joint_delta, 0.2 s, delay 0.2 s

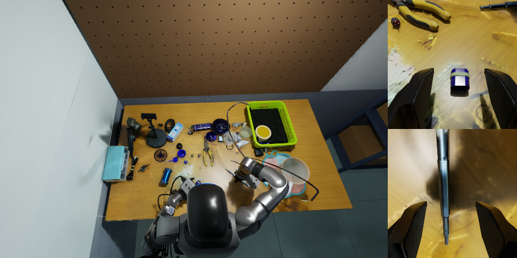R joints -78 -67 83 -6 -101 -70 -8, 224 -204 38, -4 -3 -100, -73 68 1, 47. L joints 8 31 -22 -34 -8 27 -17, 207 22 37, 57 -69 -44, -76 -64 1, 49. Camera -10 50 1037, 47 -2 -88, -4 -100 1

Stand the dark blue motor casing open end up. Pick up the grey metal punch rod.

R469502549497494535492499 L495494490496505498504499
